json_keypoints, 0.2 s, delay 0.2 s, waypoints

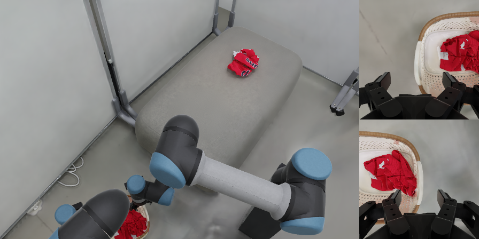R 515 46 233, 0 0 -100, -51 -86 0, 61. L 664 293 232, -1 0 -100, -52 -85 0, 85. Camera 124 305 1677, 30 -45 -84, -83 -56 0
{"right": {"points": [515.1, 45.9, 353.4, 535.3, 81.0, 233.5, 493.8, 11.6, 233.4]}, "left": {"points": [664.5, 292.7, 352.3, 636.3, 248.3, 232.4, 691.1, 337.7, 232.2]}}

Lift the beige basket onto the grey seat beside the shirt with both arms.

{"right": {"points": [511.1, 44.2, 333.4, 528.9, 74.7, 213.4, 493.5, 13.5, 213.4]}, "left": {"points": [664.5, 292.6, 332.3, 644.6, 262.8, 212.3, 682.8, 323.2, 212.3]}}
